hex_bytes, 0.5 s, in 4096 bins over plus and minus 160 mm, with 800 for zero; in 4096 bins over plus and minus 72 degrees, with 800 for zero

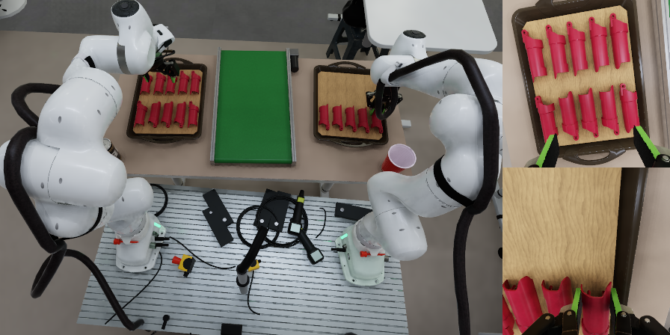R 522 1045 739, -1 98 -19, 100 -1 -9, 37. L -308 884 754, 1 99 14, 100 0 -4, 88. Camera 1085, 1 91 42, 100 -1 0

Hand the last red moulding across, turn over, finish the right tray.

8038028367FD7F98016EC800800800800800800000
